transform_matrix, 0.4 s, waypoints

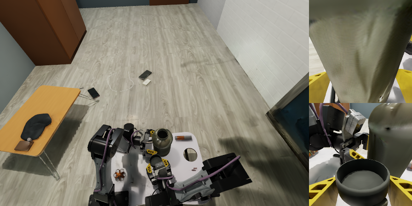R 130 -24 103, 96 22 -17, 23 -97 6, 64. L 247 -35 73, -24 -97 -5, -97 24 1, 94. Camera -92 -10 881, 62 -4 -78, -9 -100 -2
right matrix: 0.149 0.235 0.961 0.130 0.100 -0.970 0.221 -0.024 0.984 0.063 -0.168 0.103; gripper: 0.064
left matrix: -0.006 -0.970 -0.242 0.247 -0.051 0.242 -0.969 -0.035 0.999 0.006 -0.051 0.073; gripper: 0.094

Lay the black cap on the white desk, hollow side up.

right matrix: 0.185 0.265 0.946 0.124 0.075 -0.964 0.255 -0.015 0.980 0.023 -0.198 0.055; gripper: 0.022
left matrix: -0.006 -0.970 -0.243 0.246 -0.051 0.243 -0.969 -0.035 0.999 0.007 -0.051 0.072; gripper: 0.079
